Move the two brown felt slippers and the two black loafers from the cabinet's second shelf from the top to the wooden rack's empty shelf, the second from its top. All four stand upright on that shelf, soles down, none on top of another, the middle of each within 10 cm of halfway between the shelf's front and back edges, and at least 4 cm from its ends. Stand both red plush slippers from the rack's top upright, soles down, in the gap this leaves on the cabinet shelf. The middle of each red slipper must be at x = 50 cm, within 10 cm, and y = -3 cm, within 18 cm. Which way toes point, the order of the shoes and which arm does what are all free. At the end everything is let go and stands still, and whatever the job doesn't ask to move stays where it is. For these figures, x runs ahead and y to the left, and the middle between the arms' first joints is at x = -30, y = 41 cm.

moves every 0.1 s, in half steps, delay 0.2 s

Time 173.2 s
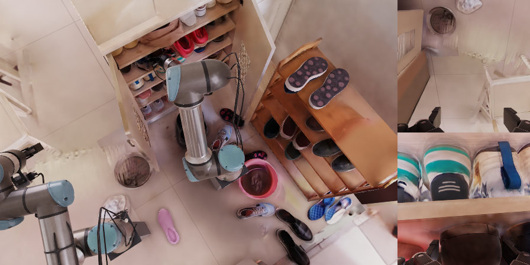C573 R439829466447550568418491443087 L343751310476588540414500449087

R496500507
R494500508
R494500508
R494500508
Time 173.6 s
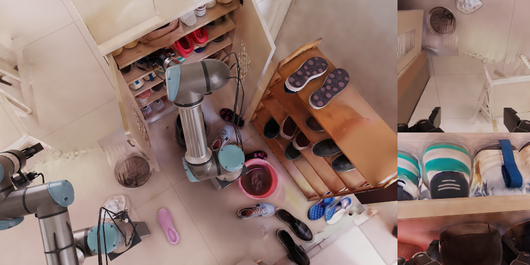C573 R438829467447550568418491443087 L343751310476588540414500449087

R496500507
R498500507
R499500504
hold
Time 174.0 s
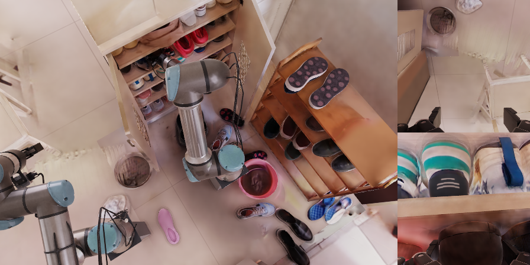C573 R438830467447550568418491443087 L343751310476588540414500449087

hold
hold
hold
hold
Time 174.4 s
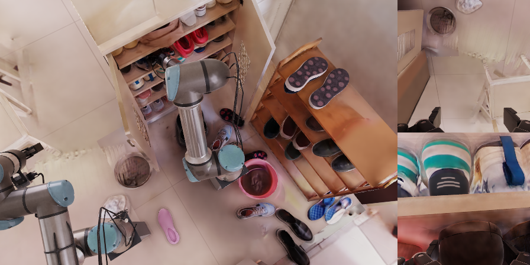C573 R438830468447550568418491443087 L343751310476588540414500449087

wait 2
R500500500500500502460
R500500500500500502460
R500500500500500502460
hold
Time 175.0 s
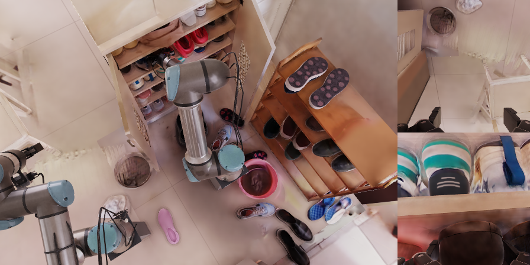C573 R437830468447550568418491443087 L343751310476588540414500449087

R502500500500502500460
R502502500500502500460
R502502500500502498460
R502502500500500498460
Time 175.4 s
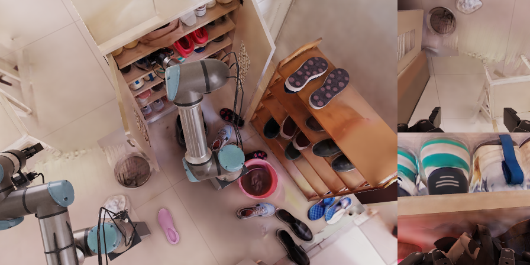C573 R437829468447550569418491443058 L343751310476588540414500449087

hold
hold
hold
hold
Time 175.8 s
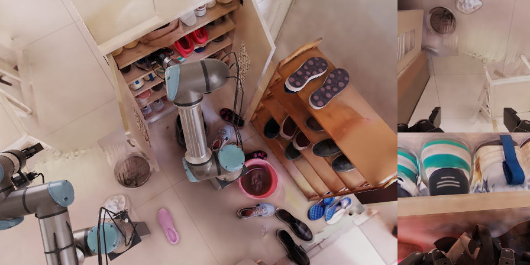C573 R438829468447550569418491444058 L343751310476588540414500449087

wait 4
R517470475502500501490
R536438452505500505490
R534440455505500505490
R528446464505500505490
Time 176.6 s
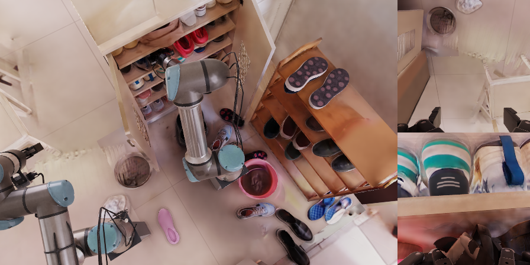C573 R438829467447550569418491443058 L343751310476588540414500449087

R517464477
R507480488
R503488495
R500492498
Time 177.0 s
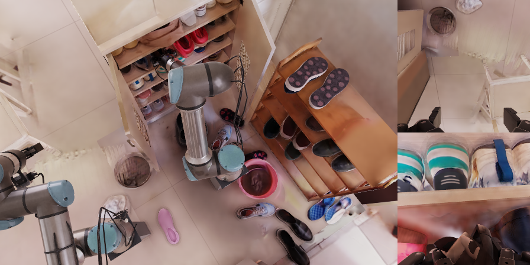C573 R442823462446548569418490443058 L343751310476588540414500449087

R500494500
hold
hold
hold
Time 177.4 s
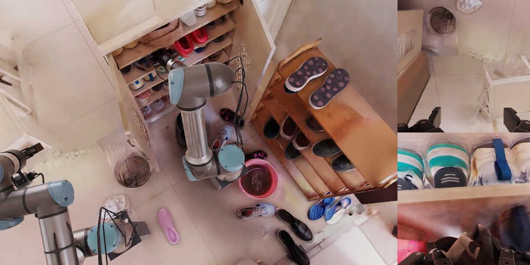C573 R442822462446547570418490443058 L343751310476588540414500449087

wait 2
R499500496500502498490
R500498484496508499490
R503492460489514498490
R508486430483524496490
R517482399478534495490
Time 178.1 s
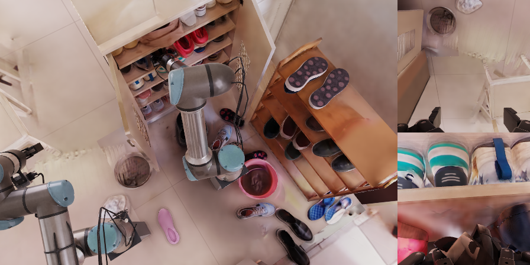C573 R442821462447548570418490444058 L343751310476588540414500449087

R532478369473544492490
R552478339473552490490
R574476313474558488490
R598476293478562485490
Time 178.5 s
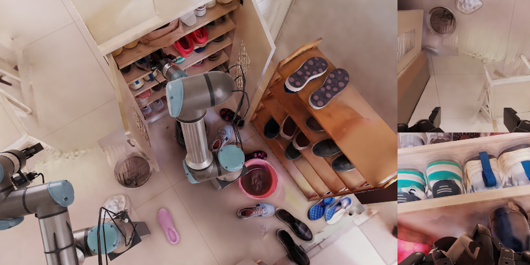C573 R444819451457555572411488456058 L343751310476588540414500449087

R621476279484564483490
R602482327490550486490
R618482325496550484490
R631482328500550484490
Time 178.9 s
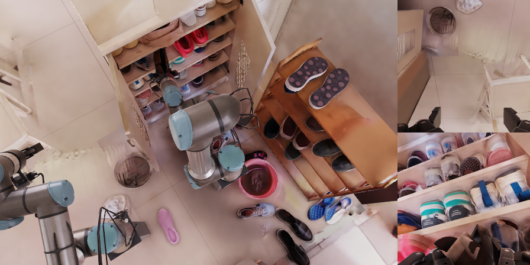C573 R454816428479564574402490481058 L343751310476588540414500449087

R648480322506550482490
R659478324510550481490
R658478336514546482490
R647480359517540484490
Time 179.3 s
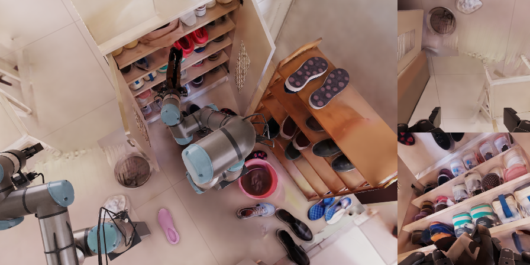C573 R469814407499565576400496502058 L343751310476588540414500449087

R625482387517532486490
R593486418514522488490
R560492449510514491490
R534496469505508495490
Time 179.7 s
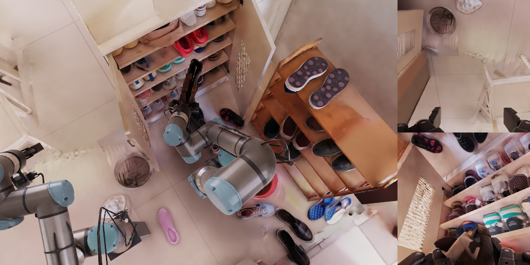C573 R487811390517560578402503519058 L343751310476588540414500449087

R519498483
R508500492
R505500495
hold
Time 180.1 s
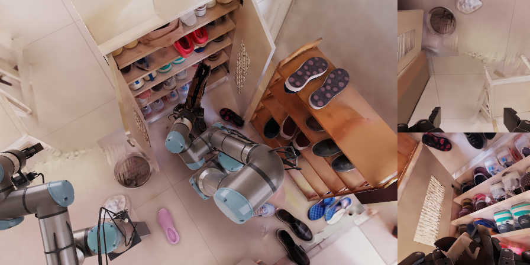C573 R492810385522557579403505523058 L343751310476588540414500449087

hold
hold
hold
hold
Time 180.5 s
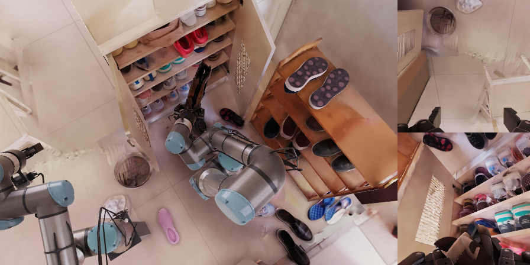C573 R493810385522557579403505524058 L343751310476588540414500449087

hold
R507504502500504502490
R531512507499516502490
R564522511497536503490
R606532513494558501490
R644540510494578501490
R673542501494592499490
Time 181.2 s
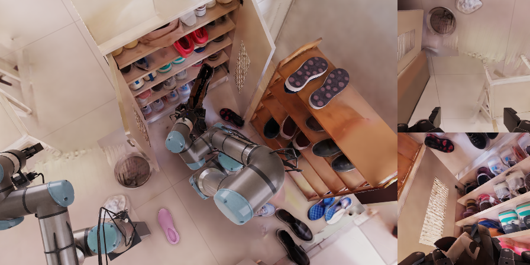C573 R496812385526558577405504529057 L343751310476588540414500449087

R690540487498602499490
R695536471499606496490
R688528459502602493490
R669520451504594491490
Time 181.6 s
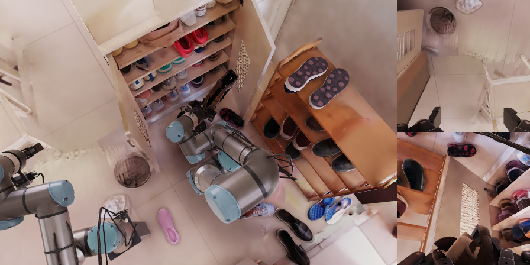C573 R515817386551560562421505561057 L343751310476588540414500449087

R640512450503580489490
R605506458504560491490
R567502471502538493490
R539500482503522495490
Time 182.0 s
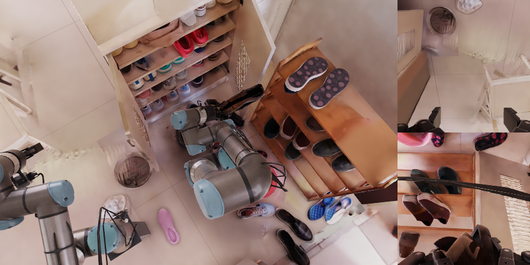C573 R536820380573557537451507587057 L343751310476588540414500449087

R520500491501512498490
R510500498502506500490
R506500499
hold
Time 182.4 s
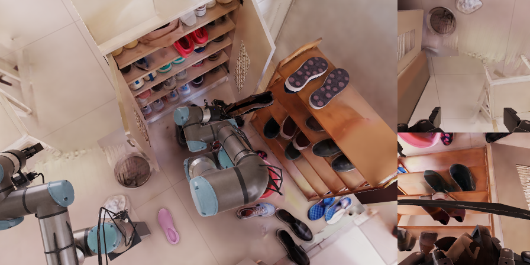C573 R542820378579555528462507592057 L343751310476588540414500449087

hold
hold
hold
hold
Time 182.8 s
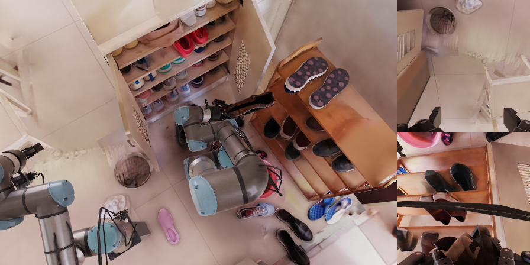C573 R542820378579555528463506593057 L343751310476588540414500449087

hold
R500500502
R506502507500504500490
R516506515502508501490
R528510524505512503490
R543512533510518506490
R558514537512522505490
